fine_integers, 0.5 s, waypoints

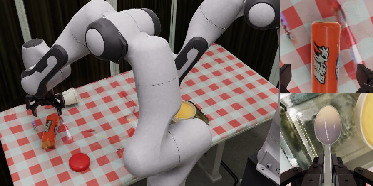R 351 51 63, -14 -22 -97, -36 -90 25, 9. L 556 453 105, 0 1 -100, -41 -91 -1, 85. Camera -538 626 1059, 69 -37 -63, -47 -88 0
35080,5089,6341,28432,-5529,-1358,854,55636,45298,10496,-30661,6581,-16,8455

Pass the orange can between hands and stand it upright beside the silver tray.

36046,5074,5877,28392,-5747,-726,42,55893,45241,10117,-30661,6691,-27,8500
